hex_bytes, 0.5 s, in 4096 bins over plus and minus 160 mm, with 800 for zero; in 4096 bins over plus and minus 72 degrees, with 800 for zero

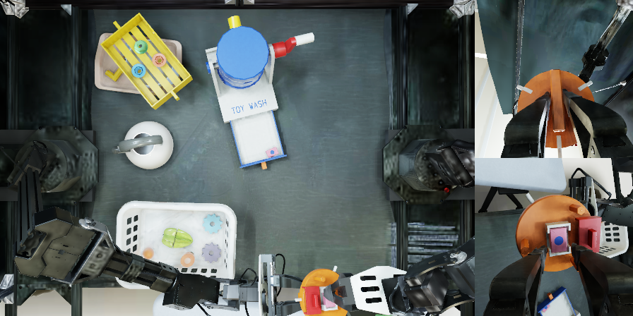R 176 567 -228, -50 75 -43, -86 -48 16, 26. L 154 614 -251, 95 -29 10, -3 26 97, 12. Camera 870, 1 100 1, 100 -1 0

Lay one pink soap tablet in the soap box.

8628C36A084C7AB7F89258128007FC800800800FFF
